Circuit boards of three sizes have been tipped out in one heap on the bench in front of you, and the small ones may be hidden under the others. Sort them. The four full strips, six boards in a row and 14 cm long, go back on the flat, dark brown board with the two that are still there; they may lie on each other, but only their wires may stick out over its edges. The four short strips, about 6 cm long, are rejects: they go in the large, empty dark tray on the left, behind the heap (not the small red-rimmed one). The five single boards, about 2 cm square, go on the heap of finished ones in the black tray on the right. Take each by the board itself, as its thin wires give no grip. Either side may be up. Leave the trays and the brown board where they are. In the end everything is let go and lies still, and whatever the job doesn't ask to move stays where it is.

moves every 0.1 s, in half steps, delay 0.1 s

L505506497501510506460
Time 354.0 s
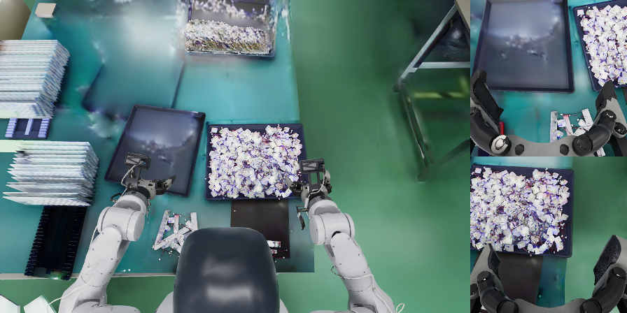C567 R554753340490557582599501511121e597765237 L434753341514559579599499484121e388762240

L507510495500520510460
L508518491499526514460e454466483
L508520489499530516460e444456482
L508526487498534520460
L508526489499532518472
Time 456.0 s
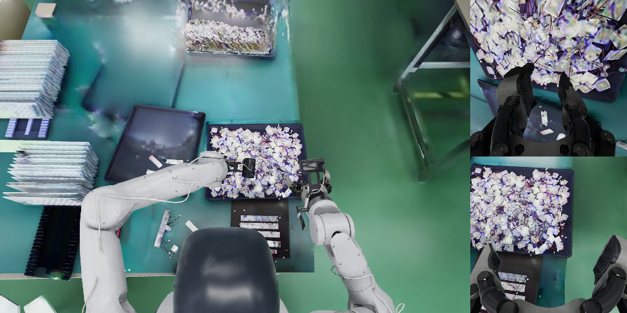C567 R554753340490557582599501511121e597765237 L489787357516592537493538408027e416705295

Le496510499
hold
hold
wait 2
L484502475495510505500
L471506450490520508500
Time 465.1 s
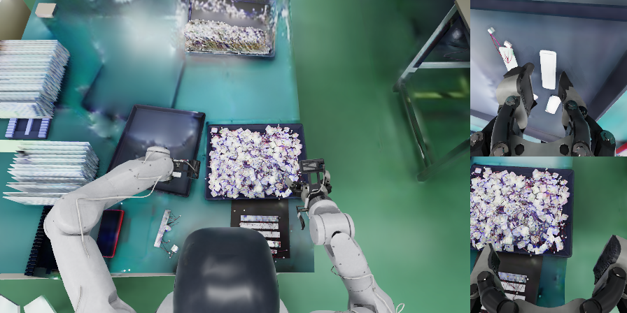C567 R554753340490557582599501511121e597765237 L436805359501597525490525404028e400698289

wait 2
L502478500
L500456500
L503424482
L507408461
L509438473
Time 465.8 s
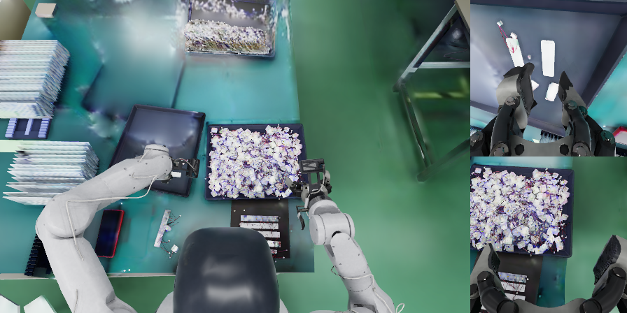C567 R554753340490557582599501511121e597765237 L437793354500597525490525404028e397693286

L503476494e484498489
Le491510496
hold
hold
hold
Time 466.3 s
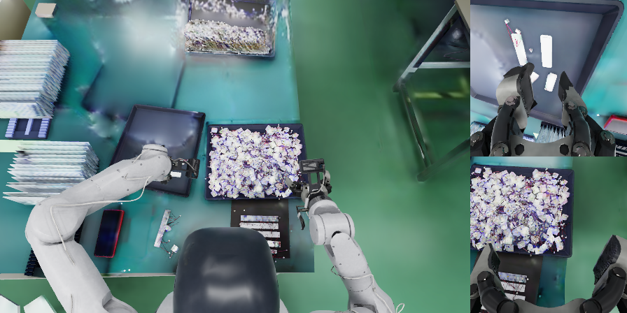C567 R554753340490557582599501511121e597765237 L437790354501597526490526404028e393690284

hold
L498500491500512502500
L499502486497522504500
L498500479497528504500
L498500475497534504500
L497500471495536505500
L497500473497536506500
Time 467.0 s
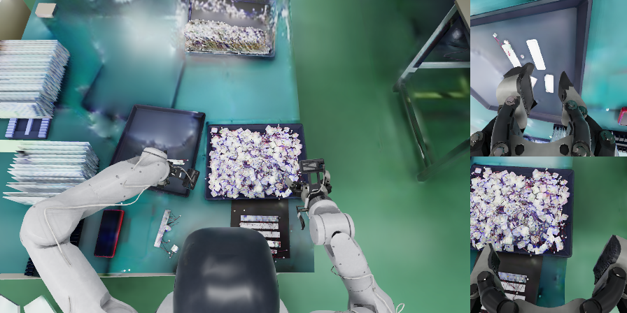C567 R554753340490557582599501511121e597765237 L437791349503597522466522409028e391690282

L497500473497536504500
L497502471495534503500
L497502473495534505500e507472495
L497502473497536506500e513464496
L495500475499538506500
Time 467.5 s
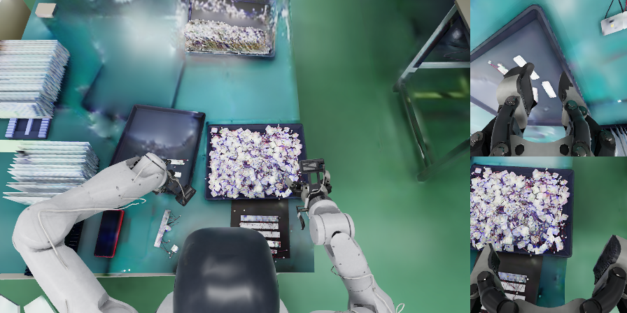C567 R554753340490557582599501511121e597765237 L437791341506598517437517424028e389687280

L495502473497536506500
L495502471495534505500e516470499
L497502473495536505500e522464500
L493502474497538508500
L495504473497536506500
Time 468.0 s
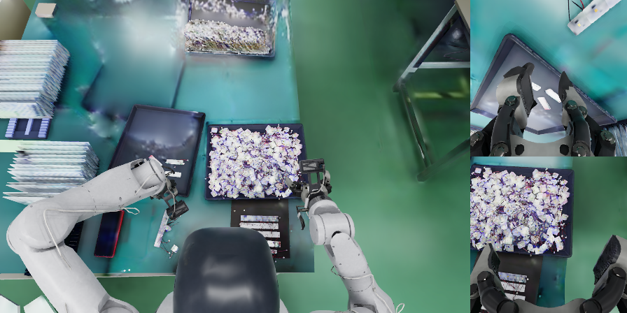C567 R554753340490557582599501511121e597765237 L436792334506599511414511450028e392680279

L497504471497536506500
L497504471497536506500e518476499
L495504471495536505500e520478502
L493506472495536507500
L495508475497534506500
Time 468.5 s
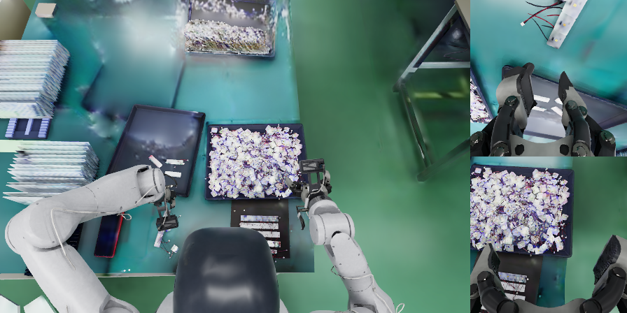C567 R554753340490557582599501511121e597765237 L435794326505600506402506481028e395676279

L496508477497532506500
L497504483497522504500
L500504488497518504500
L498506489498518502500
L498508489498516502500
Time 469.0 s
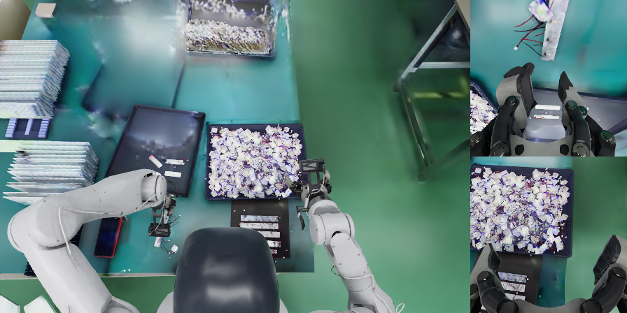C567 R554753340490557582599501511121e597765237 L435796322502600502400502504028e398674280

L498508489499514504500
L501506492500512502500
L501506494498516502500
L498508498497520504500
L498506500497512504500
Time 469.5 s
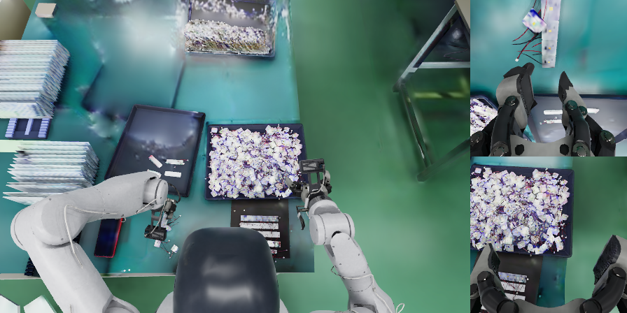C567 R554753340490557582599501511121e597765237 L435798320501600501402501518028e400673281

L498504500
hold
hold
hold
L498518500
L498534500
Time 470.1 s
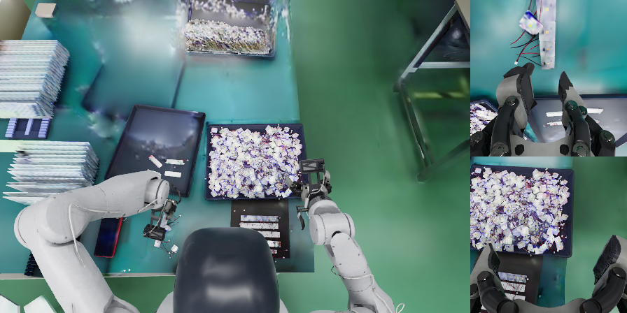C567 R554753340490557582599501511121e597765237 L435799320500600500402500521028e402674282

L498536500
L500532500
L500524502
L502518500
L502510502
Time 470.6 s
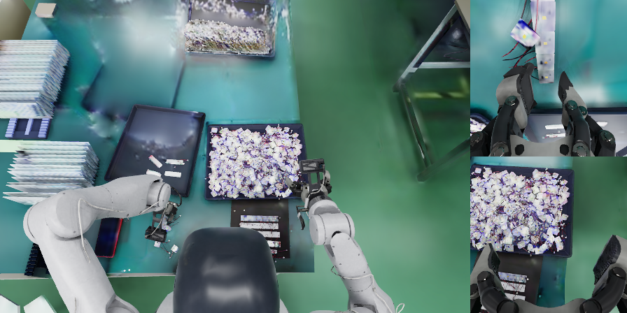C567 R554753340490557582599501511121e597765237 L434806320499600499402500521028e403679285

L502508502
L502504502
L502502502
L502502502502500498494
L502502500502500498494
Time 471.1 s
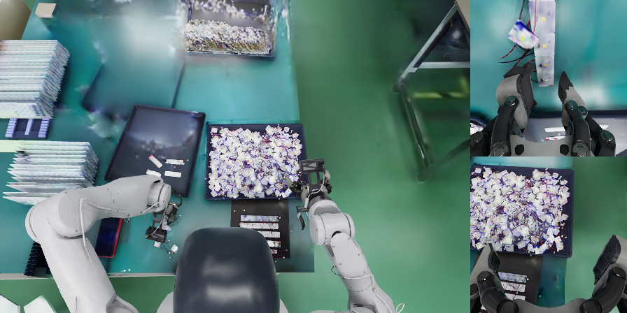C567 R554753340490557582599501511121e597765237 L434807320500600500402500521027e403680285

L502502498500500500488
L500502500500500500488
L500502500500500500489
L498500500500500500490
L498500500500500500494
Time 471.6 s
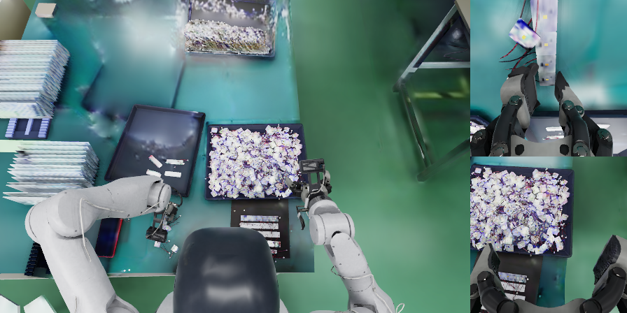C567 R554753340490557582599501511121e597765237 L435807320500600500402500521018e403680285

L498500500500500500494
L500494500500500500494
L500486500500500500504
L500468500
L502454502
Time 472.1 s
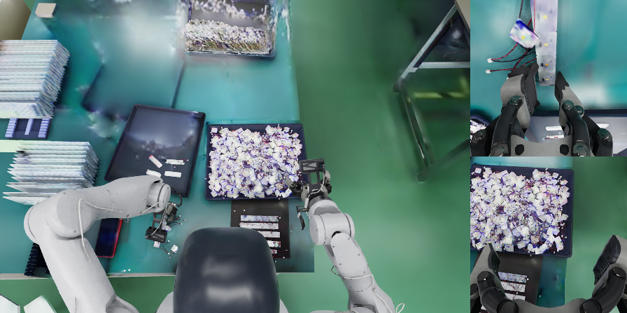C567 R554753340490557582599501511121e597765237 L434806319500600500402500521018e402679284

L501444504
L501438504
L501460504
L501484504
hold
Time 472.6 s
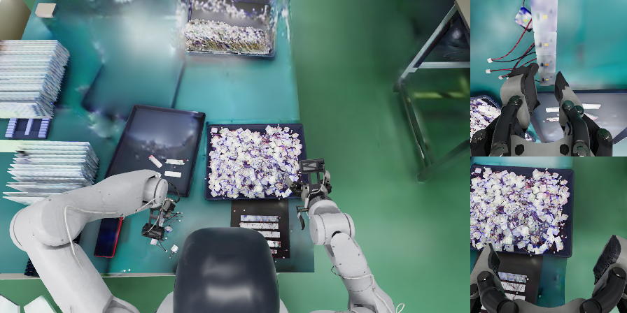C567 R554753340490557582599501511121e597765237 L434795320500600500402500521018e401672280

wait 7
L512492500500488500500
L522484500500478500500
L544482504502470498500
L558486505502464500500
L567492502500464500500
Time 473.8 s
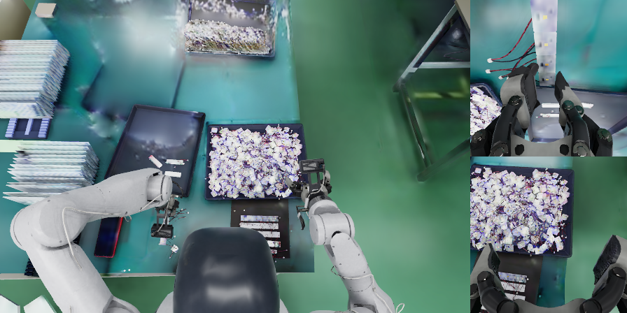C567 R554753340490557582599501511121e597765237 L440792320500600500400500502018e402672280

L564496504500466498500
L564498504500464498500
L565500502500464500500
L567502502500464498500e551504522
L565504502500464498500e562494518
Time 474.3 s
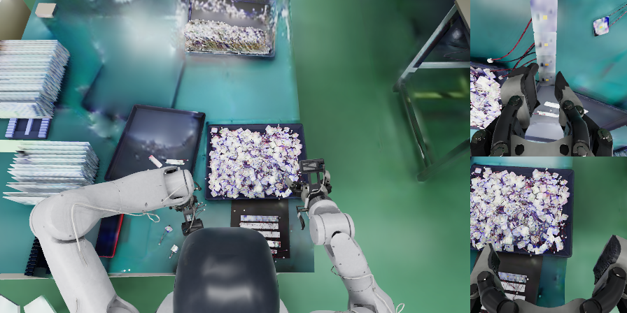C567 R554753340490557582599501511121e597765237 L456791320500600500406500467018e407676285

L556504506502464502500
L558504507500464502500
L562506503500464500500e571494511
L562506503502464500500e578490506
L556506506501464504500
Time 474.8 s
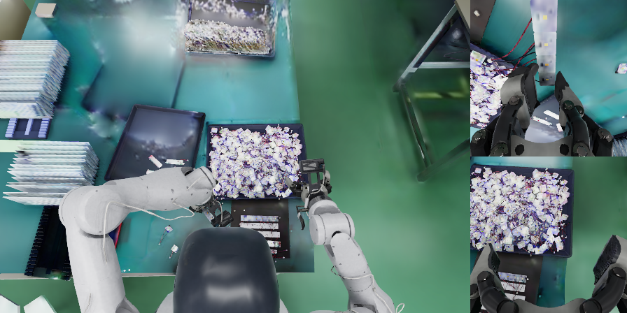C567 R554753340490557582599501511121e597765237 L472792320501600499423500436018e423675289

L555508508502464502500
L558510507502464500500
L557512502500462500500
L558516503500462502500
L558518505500464502500
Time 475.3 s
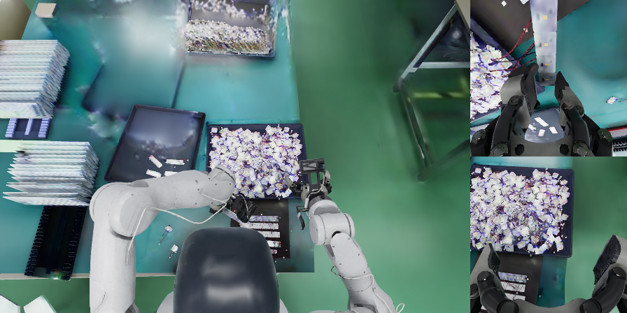C567 R554753340490557582599501511121e597765237 L486794322500600500451500413018e438676289

L557520502500464500500
L557520502500464500500
L557526500500464502500
L557530500500462502500e520558514
L545534498500470500500e505562517
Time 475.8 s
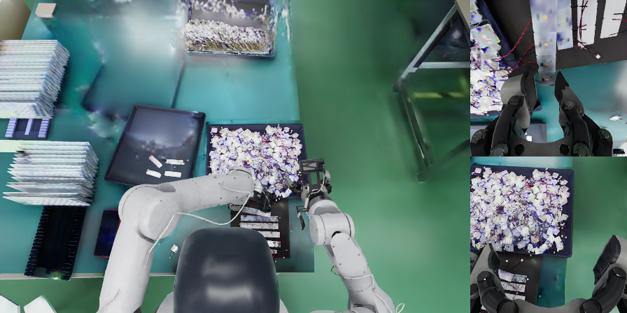C567 R554753340490557582599501511121e597765237 L501799323498600501487501401018e451684290

L538536493496476497500
L521528494498488500500
L511522496
L502512498500500500514e491520506
L500506500500500500511e489516506
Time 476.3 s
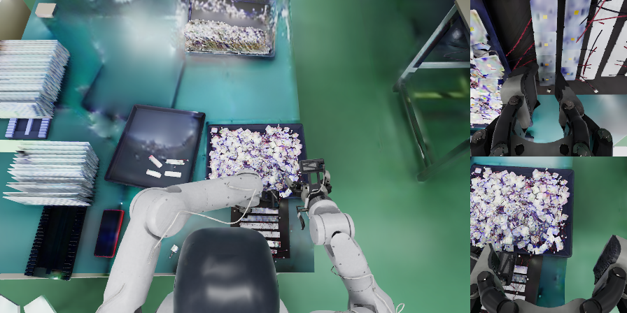C567 R554753340490557582599501511121e597765237 L506805322499600500498500400020e452693292

L503502496498498498507
hold
hold
hold
L500480498
L500458500
